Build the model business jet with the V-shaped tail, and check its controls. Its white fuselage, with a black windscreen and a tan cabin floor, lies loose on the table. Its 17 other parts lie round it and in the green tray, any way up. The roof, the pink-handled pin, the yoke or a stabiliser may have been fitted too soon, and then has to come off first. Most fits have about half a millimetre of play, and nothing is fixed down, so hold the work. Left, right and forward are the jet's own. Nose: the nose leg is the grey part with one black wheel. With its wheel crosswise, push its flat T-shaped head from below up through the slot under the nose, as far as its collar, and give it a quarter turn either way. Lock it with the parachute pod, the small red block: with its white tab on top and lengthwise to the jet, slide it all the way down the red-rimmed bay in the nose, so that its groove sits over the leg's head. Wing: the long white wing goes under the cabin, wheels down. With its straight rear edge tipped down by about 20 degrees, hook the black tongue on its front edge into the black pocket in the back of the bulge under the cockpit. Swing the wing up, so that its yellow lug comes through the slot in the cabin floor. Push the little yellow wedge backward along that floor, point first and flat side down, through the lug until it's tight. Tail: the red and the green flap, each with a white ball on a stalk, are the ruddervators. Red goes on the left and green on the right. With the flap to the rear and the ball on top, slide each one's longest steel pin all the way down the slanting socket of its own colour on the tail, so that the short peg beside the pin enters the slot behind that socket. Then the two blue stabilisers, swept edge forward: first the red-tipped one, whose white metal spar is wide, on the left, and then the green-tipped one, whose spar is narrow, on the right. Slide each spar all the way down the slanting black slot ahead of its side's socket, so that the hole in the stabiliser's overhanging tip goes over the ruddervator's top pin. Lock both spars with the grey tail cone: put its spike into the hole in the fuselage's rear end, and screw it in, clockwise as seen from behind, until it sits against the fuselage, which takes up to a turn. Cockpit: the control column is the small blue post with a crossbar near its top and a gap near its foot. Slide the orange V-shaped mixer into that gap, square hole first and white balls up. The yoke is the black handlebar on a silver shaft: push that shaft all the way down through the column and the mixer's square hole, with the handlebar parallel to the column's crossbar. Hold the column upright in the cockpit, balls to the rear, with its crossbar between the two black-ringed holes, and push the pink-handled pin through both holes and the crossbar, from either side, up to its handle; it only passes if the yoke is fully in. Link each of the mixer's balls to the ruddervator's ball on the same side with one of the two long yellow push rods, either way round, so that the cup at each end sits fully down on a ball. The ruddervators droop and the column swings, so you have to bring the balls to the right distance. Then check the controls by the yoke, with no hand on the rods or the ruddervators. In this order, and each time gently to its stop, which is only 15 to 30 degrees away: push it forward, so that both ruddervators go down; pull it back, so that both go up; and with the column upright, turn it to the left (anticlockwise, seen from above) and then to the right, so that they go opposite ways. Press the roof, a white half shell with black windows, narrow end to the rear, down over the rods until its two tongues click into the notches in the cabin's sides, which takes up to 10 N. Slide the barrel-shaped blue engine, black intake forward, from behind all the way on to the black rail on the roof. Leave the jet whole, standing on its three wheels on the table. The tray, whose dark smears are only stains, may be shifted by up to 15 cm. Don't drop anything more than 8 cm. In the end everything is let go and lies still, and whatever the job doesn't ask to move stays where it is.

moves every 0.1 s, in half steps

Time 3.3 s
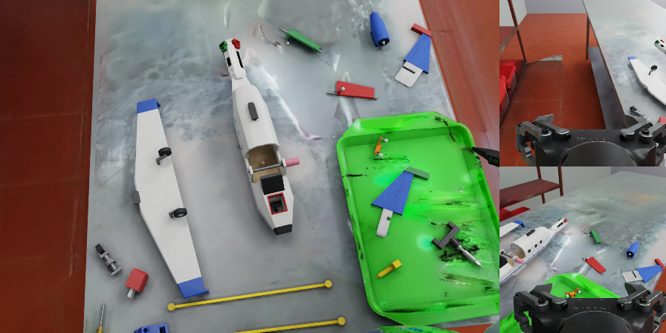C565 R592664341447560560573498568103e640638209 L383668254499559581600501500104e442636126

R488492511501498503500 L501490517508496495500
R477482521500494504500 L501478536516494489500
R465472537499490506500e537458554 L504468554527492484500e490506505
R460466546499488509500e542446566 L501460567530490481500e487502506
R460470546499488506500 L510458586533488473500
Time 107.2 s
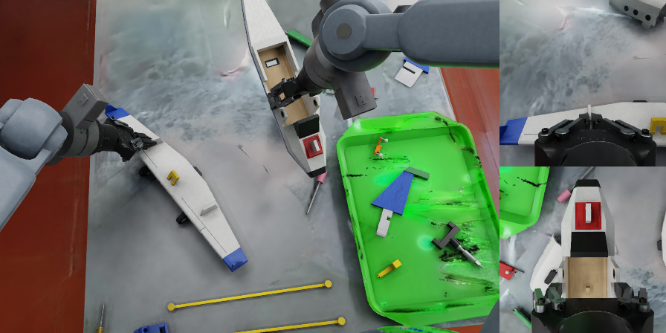C565 R517685365476593529413492452072e607576314 L446716358543583535563501422004e392625249

R531470465528432496490 Le500478507
R522474469525438494490
R516478475524446491490
R508480479525440487490e529492469
R504482482525434483490e513474471
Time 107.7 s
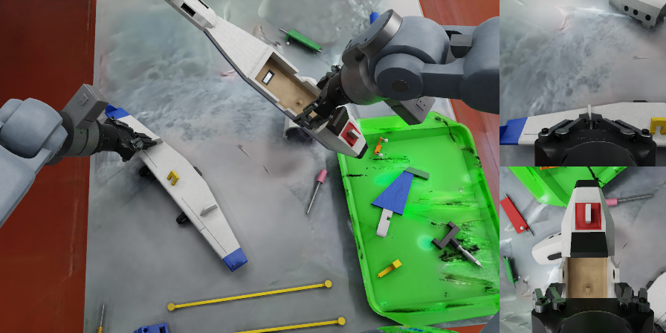C565 R522679361465588533453515413072e621579304 L446716358543583535562501422004e392622249

R500486488524440480490 L498478499e499474502
R491490492520448479490 L498456499e497462498
R474498496518442476490e431420509 L497442508515496488497
R462502505518434471490e394398515 L500440519529492473497
R462504516516438467490 L493468512532490468497
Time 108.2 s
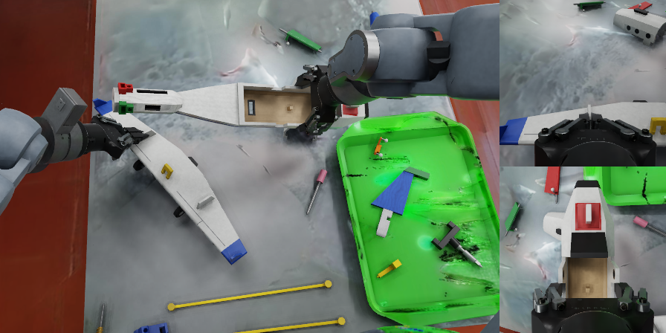C565 R517679360468590529511534407072e607565305 L443709359549574546566503425004e389622242

R459510521512444470490 L499480513534490467497
R439520523506442468490 L498480515535490466497
R425524526502440466490e342470539 L495480516535490466497
R414526536499442467490e333490538 L489480517535490466497e503566462
R411528541497448467490 L487480518534488467497e509570470
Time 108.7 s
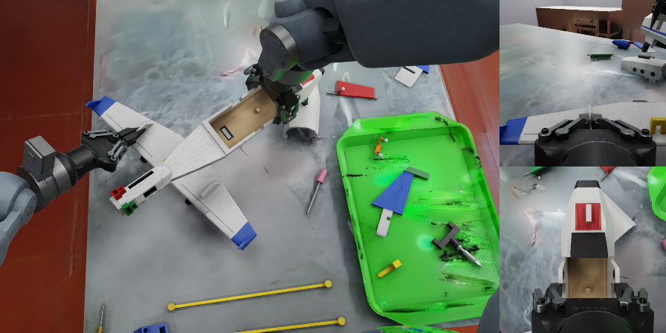C565 R500685364483597516566523429072e572559313 L443707362561539569573505432004e387636231

R401534547492464471490 L486482519533488466497
R390538549486480473490 L486480522533488466497
R404532544488490481490 L501480536526490476497
R419522539491494488490e419590532 L515482544517492484497
R453512530495496490490e462572528 L521472546510496492497
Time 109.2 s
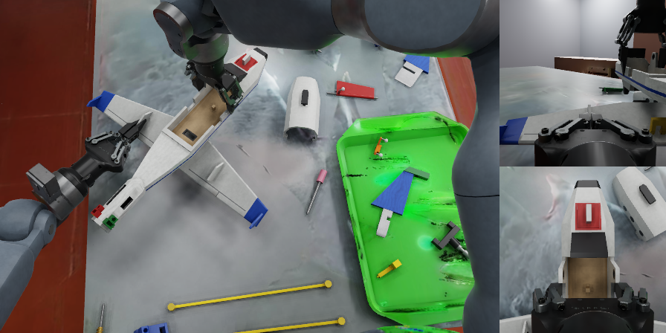C565 R478694372502600503580500440072e542574321 L444706369561513578579502439004e392649232

R464508520 L518474539e514516518
R481502507 L506476525e509510508
R493500503 L502476515
L500482507
L500482507
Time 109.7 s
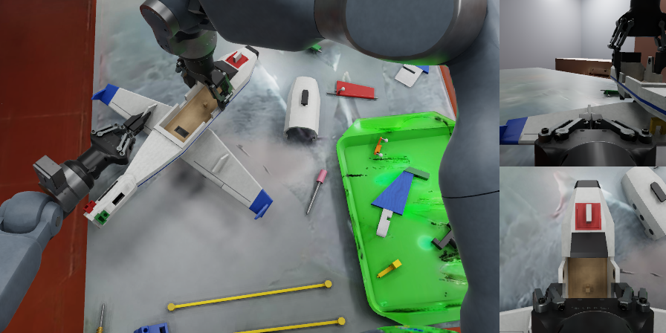C565 R475695374502600503580500440072e539579323 L445706372560512579579502439004e393651234

L500480507
L500480507
L500480507
L500480507
L500480507
L500484507
L501488506
L501492503
